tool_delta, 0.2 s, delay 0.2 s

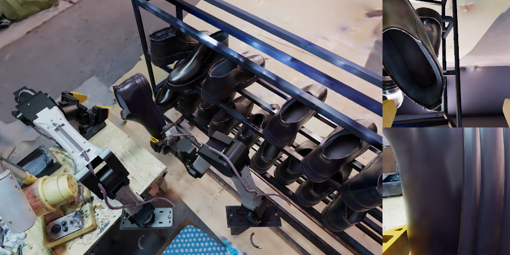R -152 829 483, -74 5 67, 67 14 73, 62. L -341 600 471, 41 54 73, -87 -1 49, 94. Camera 934, -1 85 53, 100 1 0

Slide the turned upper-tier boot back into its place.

R502521539518510470459 L514481507505506490500
